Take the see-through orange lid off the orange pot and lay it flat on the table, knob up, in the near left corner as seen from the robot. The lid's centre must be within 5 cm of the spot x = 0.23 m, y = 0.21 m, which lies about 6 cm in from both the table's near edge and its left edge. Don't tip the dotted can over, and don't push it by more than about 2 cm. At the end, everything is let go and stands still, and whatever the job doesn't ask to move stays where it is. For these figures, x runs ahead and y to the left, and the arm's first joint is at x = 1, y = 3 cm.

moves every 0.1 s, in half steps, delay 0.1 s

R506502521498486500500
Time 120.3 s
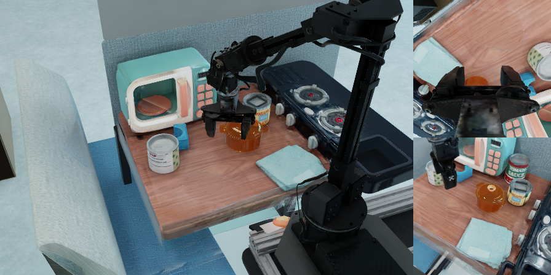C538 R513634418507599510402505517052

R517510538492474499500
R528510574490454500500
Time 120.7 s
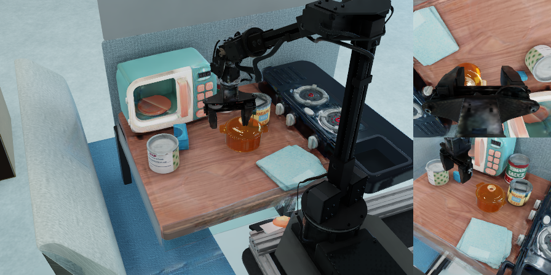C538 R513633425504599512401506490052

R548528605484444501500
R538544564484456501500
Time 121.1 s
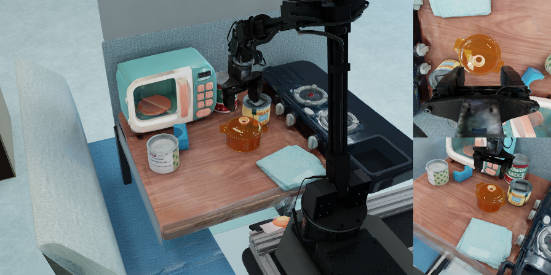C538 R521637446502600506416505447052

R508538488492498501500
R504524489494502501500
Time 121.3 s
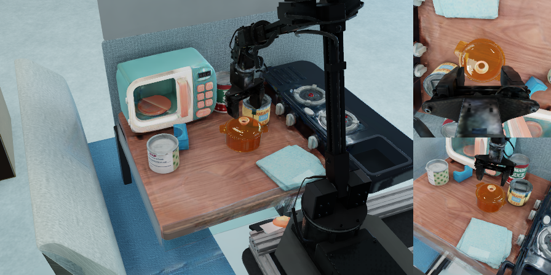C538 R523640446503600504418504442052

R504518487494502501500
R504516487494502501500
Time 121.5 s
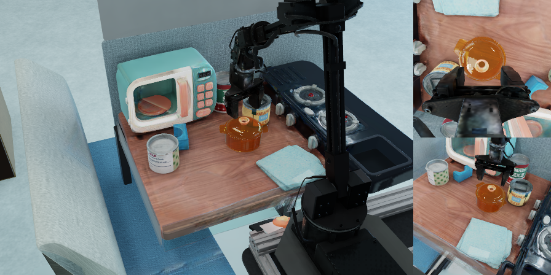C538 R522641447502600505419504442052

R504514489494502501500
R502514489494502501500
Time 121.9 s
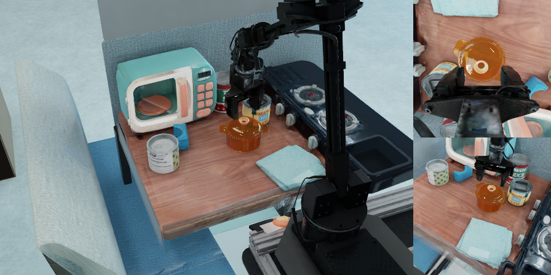C538 R522641446502600504418504442052

R503506495
R500504498
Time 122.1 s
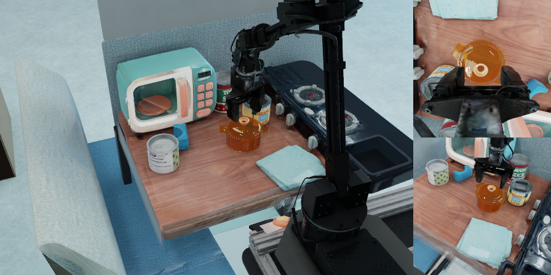C538 R523642446502600503418503443052

hold
hold
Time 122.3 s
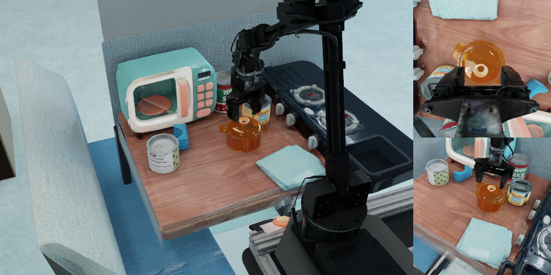C538 R523642445501600503418503443052

hold
hold
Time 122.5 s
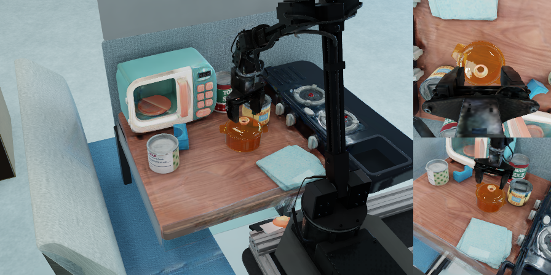C538 R523643445502600503418503443052

R500512502
R503528504
R503532504
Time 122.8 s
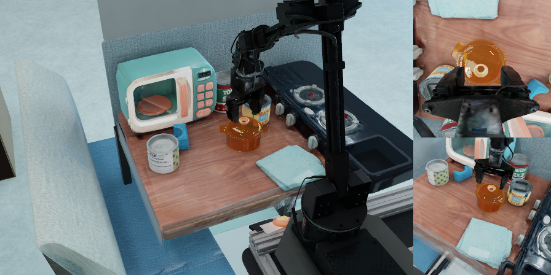C538 R523644446501600503418503442052

R504528501
R502518502
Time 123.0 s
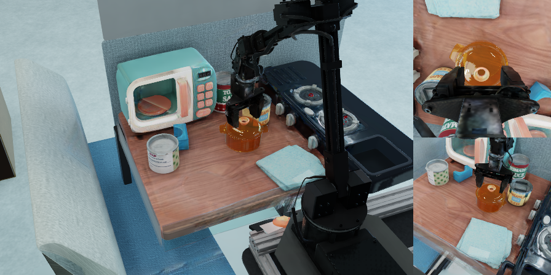C538 R523647446501600503418503442052

R502512502
R502506502
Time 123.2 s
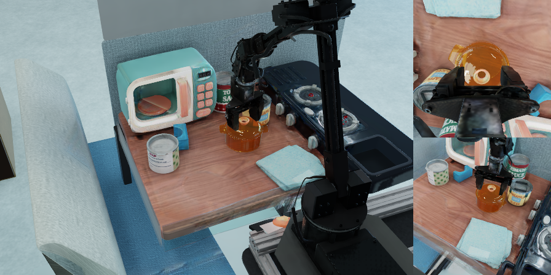C538 R523649446501600503418503442052

R502504502
hold
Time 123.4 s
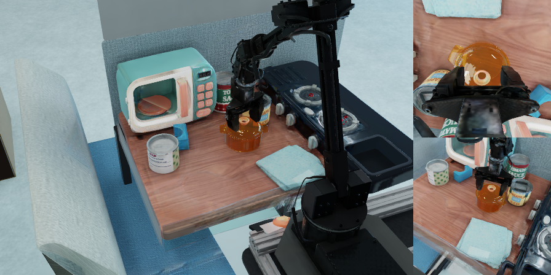C538 R523649446501600503418503442052

hold
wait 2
R500500500500500500460
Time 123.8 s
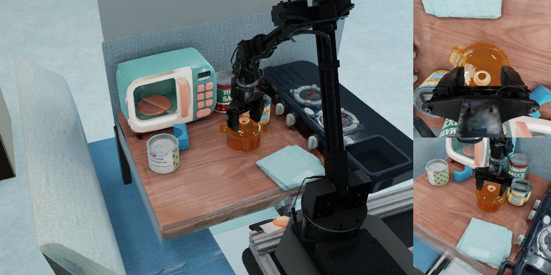C538 R523649446501600502418503442052

R500500500500502500460
R500500500500500500462
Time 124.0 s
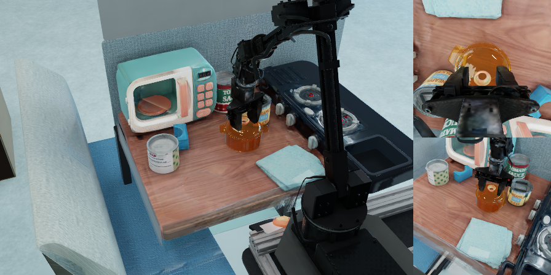C538 R523649446501600502418503442031

R500500500500500500478
R500500500500502500478
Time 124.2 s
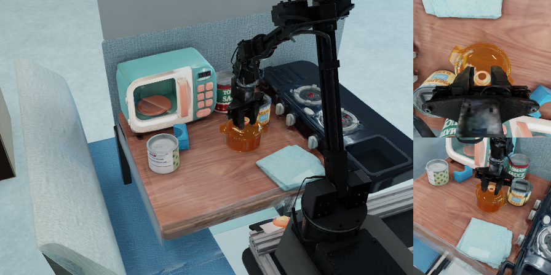C538 R523649446501600502418503443023

R500500500500500500478
R498480502
R497460505
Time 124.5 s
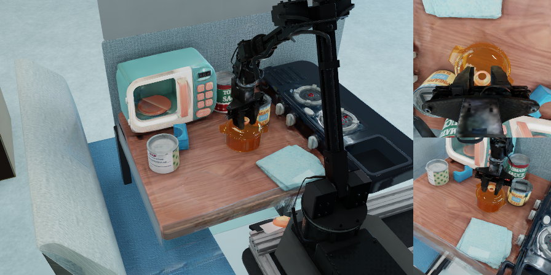C538 R523649446501600502418503443023

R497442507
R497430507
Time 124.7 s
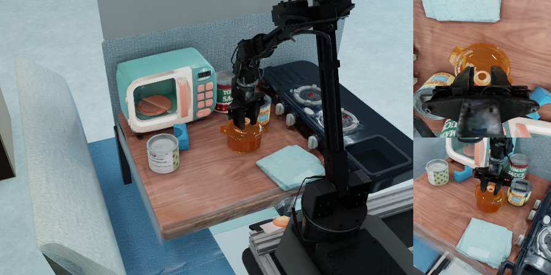C538 R523649445502600500418502443023

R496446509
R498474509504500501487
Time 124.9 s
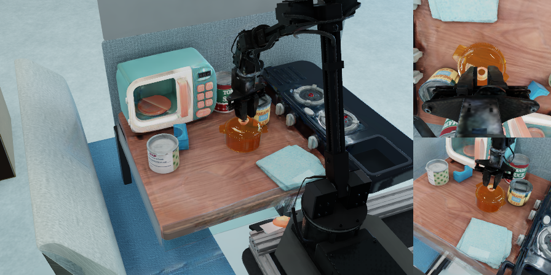C538 R523642446502600500418502443007

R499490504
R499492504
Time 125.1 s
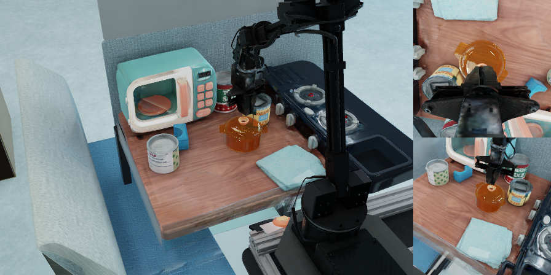C538 R523641446502600501418502443000

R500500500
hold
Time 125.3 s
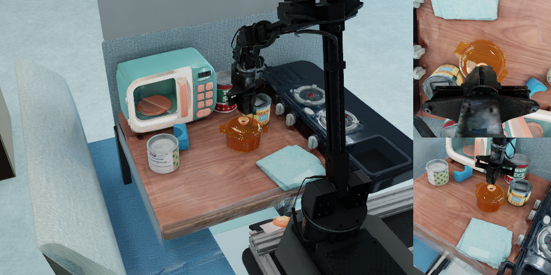C538 R523641446502600501418502443000

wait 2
R498500500500500500540
R500502500500500500540
R500506500500500500540
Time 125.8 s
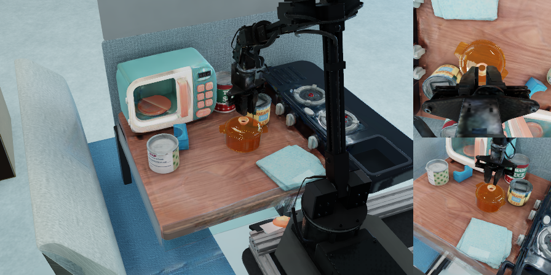C538 R523641446502600501418502443010

R500510500500500500522
R500514500500500500509
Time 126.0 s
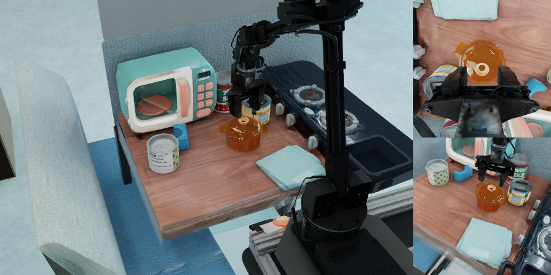C538 R523641446502600501418502443043

R498516500
R500522500
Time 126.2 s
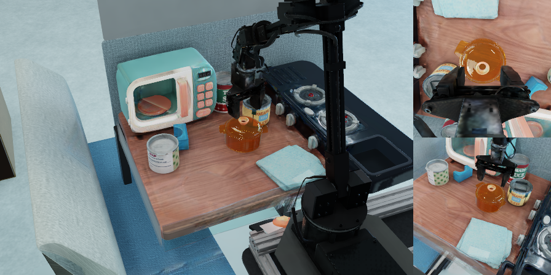C538 R523641447501600502418502443051

R500528498
R500530498
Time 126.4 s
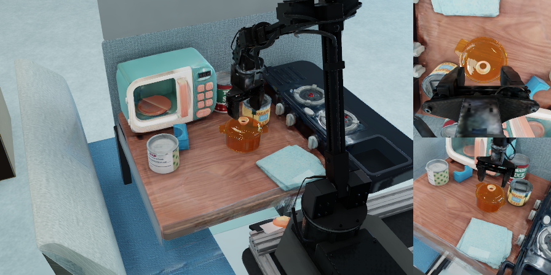C538 R523642447501600503418503443051

R499530496
R499528494
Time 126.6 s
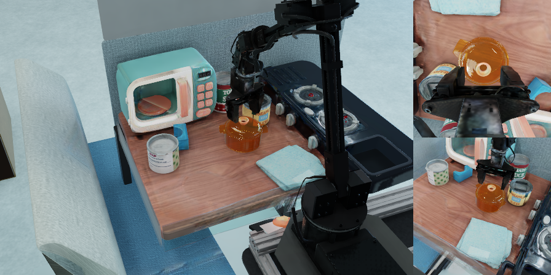C538 R523645447501600503418503443051

R499524496
R499518496498502498500
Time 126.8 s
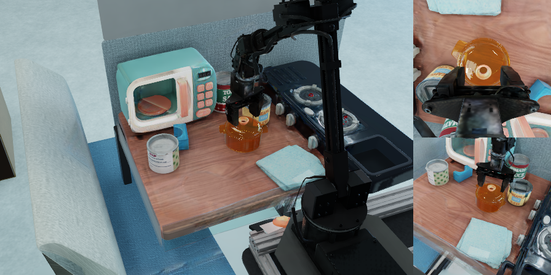C538 R523647447501600503418503443051

R499516496
R499510496
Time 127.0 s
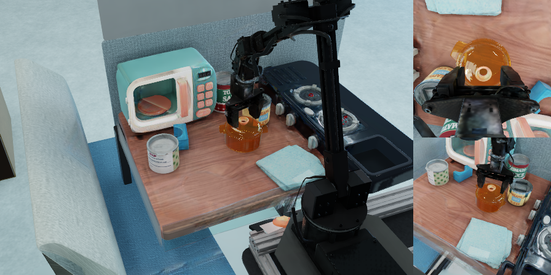C538 R523648447501600503418502443051

R499508496
R500504498
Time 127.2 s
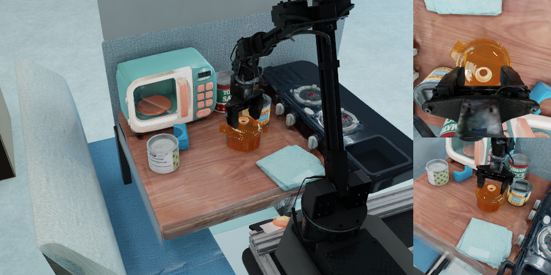C538 R523648447501600502418502443051

R499504496
R499506496
R499504496
R499504496
hold
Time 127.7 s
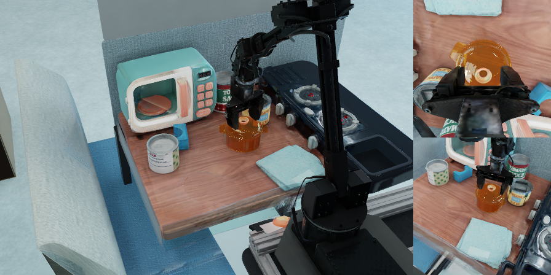C538 R523649447501600502418502443051

hold
hold
R500502500500500500460
